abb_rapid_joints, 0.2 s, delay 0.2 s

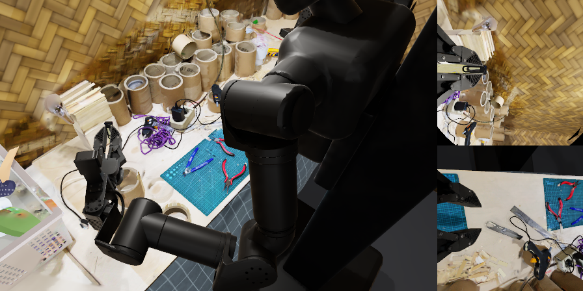R joints -4 -109 45 -129 -36 8 30, 259 -312 115, 5 41 -91, 99 -11 0, 45. L joints 19 15 38 -113 25 11 -67, 396 344 260, 77 -64 -1, -64 -77 0, 18. Camera -167 540 865, 41 -47 -79, -75 -66 0
T_ROB_R: MoveAbsJ [-4.4,-109.5,44.7,-129.4,-35.8,7.6,30.1], vmax, fine, tool0;
T_ROB_R: g_MoveTo 44.9;
T_ROB_L: MoveAbsJ [19.2,15.3,37.6,-113.2,25.3,11.0,-67.4], vmax, fine, tool0;
T_ROB_L: g_MoveTo 17.7;

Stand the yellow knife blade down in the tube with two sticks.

T_ROB_R: g_MoveTo 45.7;
T_ROB_L: MoveAbsJ [18.8,14.4,36.8,-108.0,23.9,6.0,-69.0], vmax, fine, tool0;
T_ROB_L: g_MoveTo 0.0;
